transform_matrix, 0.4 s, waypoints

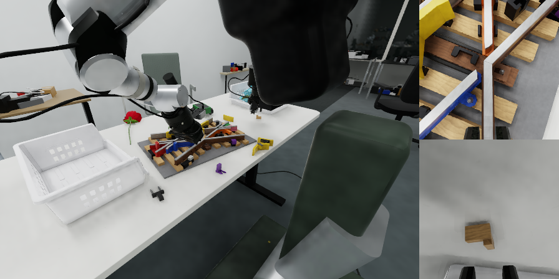R 271 -447 64, 18 -31 -93, 91 40 4, 25. L 236 77 71, 11 -49 -86, -97 -22 1, 14. Camera -295 509 447, 62 -62 -48, -70 -71 0
right matrix: -0.364 0.915 0.176 0.271 0.862 0.402 -0.308 -0.447 -0.352 0.040 -0.935 0.064; gripper: 0.025
left matrix: 0.196 -0.975 0.108 0.236 -0.841 -0.224 -0.493 0.077 0.504 0.005 -0.863 0.071; gripper: 0.014

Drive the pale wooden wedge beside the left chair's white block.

right matrix: -0.424 0.884 0.196 0.280 0.819 0.467 -0.333 -0.457 -0.386 0.019 -0.922 0.063
left matrix: 0.197 -0.974 0.109 0.236 -0.841 -0.224 -0.492 0.077 0.504 0.005 -0.864 0.071
